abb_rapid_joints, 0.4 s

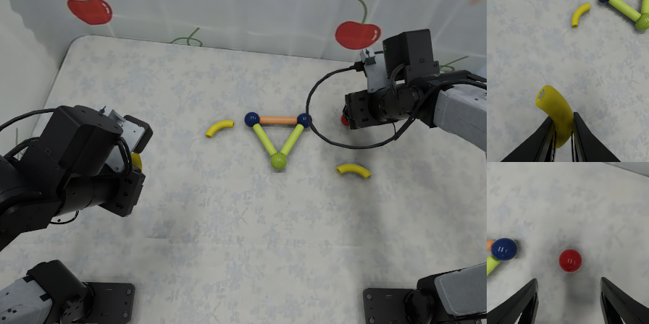R joints 12 94 59 -27 -2 -2, 376 -225 88, 45 14 -88, 25 -97 -2, 60. L joints -38 53 50 -58 -7 -12, 189 190 172, 45 -19 -88, -40 -92 -1, 17. Camera -11 2 696, 40 2 -92, 2 -100 -1
T_ROB_R: MoveAbsJ [11.7,93.6,58.6,-27.1,-2.3,-1.7], vmax, fine, tool0;
T_ROB_R: g_MoveTo 59.7;
T_ROB_L: MoveAbsJ [-37.8,53.4,49.6,-58.4,-7.3,-12.5], vmax, fine, tool0;
T_ROB_L: g_MoveTo 17.4;

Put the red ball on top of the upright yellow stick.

T_ROB_R: MoveAbsJ [12.3,94.5,57.3,-23.8,-0.2,-0.1], vmax, fine, tool0;
T_ROB_R: g_MoveTo 60.1;
T_ROB_L: g_MoveTo 0.0;
